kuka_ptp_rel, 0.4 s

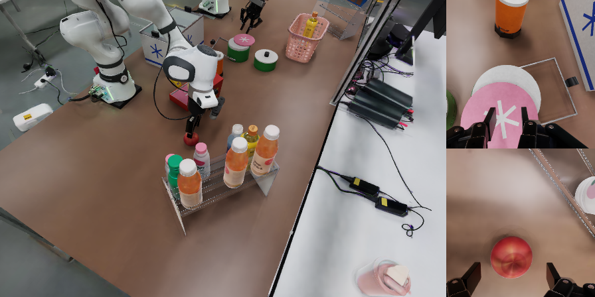R joints -27 14 21 -137 -33 143 9, 478 -600 79, -7 -22 -97, 21 -96 20, 81. L joints 24 15 -63 -137 -32 146 84, 365 140 154, -20 -47 -86, -98 9 18, 35. Camera 867 -1152 877, -24 54 -81, 88 47 5

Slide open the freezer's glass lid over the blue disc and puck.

R: PTP_REL {A1 1.17, A2 -7.61, A3 2.69, A4 -2.21, A5 7.22, A6 -4.11, A7 -2.52}
R: GRIP(81.7)
L: PTP_REL {A1 2.40, A2 1.82, A3 0.42, A4 0.94, A5 -3.07, A6 -3.65, A7 -1.23}
L: GRIP(35.6)
